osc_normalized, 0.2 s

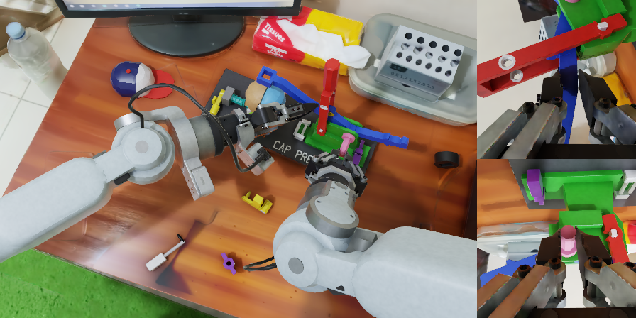R 532 -85 108, 70 -8 -71, 11 99 0, 11. L 582 -11 136, 63 -75 -21, 3 29 -96, 16. Camera 240 4 842, 29 10 -95, 32 -95 0

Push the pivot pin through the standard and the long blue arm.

[-0.017, 0.001, -0.004, -0.002, 0.009, 0.002, 0.33, 0.000, 0.000, 0.000, 0.000, 0.000, 0.000, 1.00]
